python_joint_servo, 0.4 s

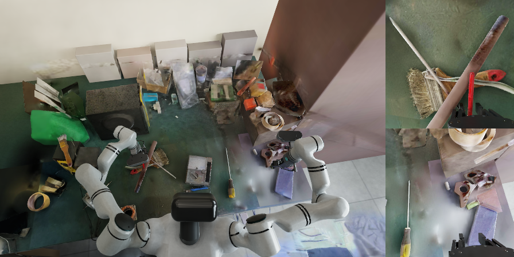R joints 28 49 -84 -86 -95 -108 193, 314 -421 186, 13 0 -99, 0 -100 0, 35. L joints -53 -78 114 64 109 86 -43, 425 264 46, 12 -5 -99, -27 96 -8, 29. Camera -98 2 1243, 51 -1 -86, 0 -100 1
right.servo_j([0.486, 0.860, -1.468, -1.493, -1.662, -1.882, 3.376])
right.gripper.move(0.035)
left.servo_j([-0.925, -1.361, 1.998, 1.118, 1.902, 1.495, -0.753])
left.gripper.move(0.029)

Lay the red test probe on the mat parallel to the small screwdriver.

right.servo_j([0.489, 0.859, -1.468, -1.489, -1.661, -1.884, 3.376])
right.gripper.move(0.036)
left.servo_j([-0.913, -1.356, 1.997, 1.136, 1.902, 1.489, -0.757])
left.gripper.move(0.000)
